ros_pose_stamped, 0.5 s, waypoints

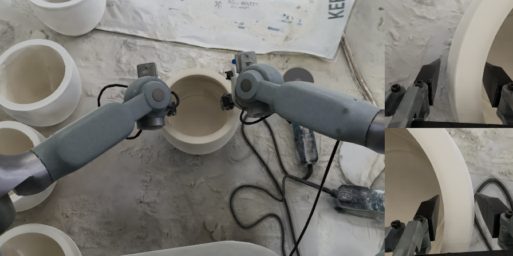R 520 -196 120, 25 5 -97, 1 -100 -5, 43. L 524 3 121, 26 -5 -96, 0 -100 5, 44. Camera 94 -23 1201, 33 -5 -94, -14 -99 0
right_pose: {position: {x: 0.5196, y: -0.1965, z: 0.1202}, orientation: {x: -0.991, y: -0.002, z: -0.129, w: 0.024}}
right_gripper: {position: 0.0434}
left_pose: {position: {x: 0.5238, y: 0.0031, z: 0.1209}, orientation: {x: 0.991, y: 0.001, z: 0.133, w: 0.025}}
left_gripper: {position: 0.0436}

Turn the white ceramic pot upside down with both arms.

right_pose: {position: {x: 0.5203, y: -0.1938, z: 0.1209}, orientation: {x: -0.991, y: -0.004, z: -0.130, w: 0.025}}
right_gripper: {position: 0.0401}
left_pose: {position: {x: 0.5232, y: 0.0011, z: 0.1211}, orientation: {x: 0.991, y: -0.001, z: 0.134, w: 0.025}}
left_gripper: {position: 0.0403}
